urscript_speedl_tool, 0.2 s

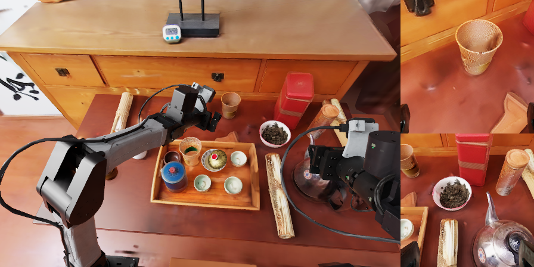R 298 447 249, 5 59 81, 100 0 -7, 79. L 8 570 482, 48 55 68, 83 -2 -56, 97. Camera 698, -2 83 56, 100 3 0

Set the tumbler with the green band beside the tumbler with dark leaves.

speedl(in_tool([0.000, 0.000, 0.000, 0.00, 0.00, 0.00]), a=5) # right
rq_move(47) # right
speedl(in_tool([0.026, 0.014, 0.071, -0.02, -0.02, 0.04]), a=5) # left
rq_move(1) # left
